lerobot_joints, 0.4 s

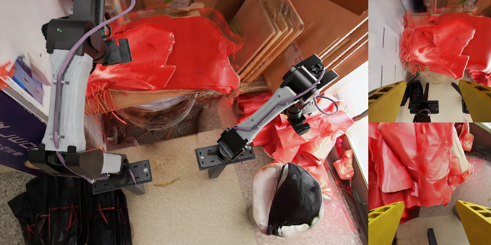R joints -67 138 64 -3 18 11, 106 -570 272, -20 -31 -93, -96 -13 25, 94. L joints -17 78 99 -83 -8 -15, 275 132 732, 48 0 -88, 0 -100 0, 94. Camera -198 11 1313, 37 -9 -93, -22 -98 0
{"right_j1.pos": -66.9, "right_j2.pos": 138.2, "right_j3.pos": 63.8, "right_j4.pos": -2.9, "right_j5.pos": 17.6, "right_j6.pos": 11.3, "right_grip.pos": 100, "left_j1.pos": -16.7, "left_j2.pos": 77.9, "left_j3.pos": 98.6, "left_j4.pos": -83.4, "left_j5.pos": -8.2, "left_j6.pos": -14.6, "left_grip.pos": 100}

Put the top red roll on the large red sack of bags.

{"right_j1.pos": -67.0, "right_j2.pos": 142.2, "right_j3.pos": 65.2, "right_j4.pos": -3.0, "right_j5.pos": 19.4, "right_j6.pos": 12.2, "right_grip.pos": 100, "left_j1.pos": -16.7, "left_j2.pos": 77.9, "left_j3.pos": 98.6, "left_j4.pos": -83.4, "left_j5.pos": -8.2, "left_j6.pos": -14.6, "left_grip.pos": 100}
